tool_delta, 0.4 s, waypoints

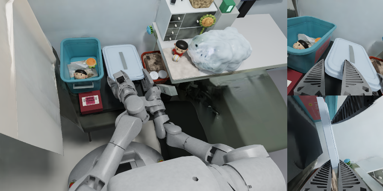R 123 907 612, -32 -4 95, 25 -97 4, 18. L -23 883 561, -29 53 79, 87 -20 46, 62. Camera 982, 12 88 46, 99 -14 0

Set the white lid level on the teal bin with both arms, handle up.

R509531497484499502488 L518506487497502500499
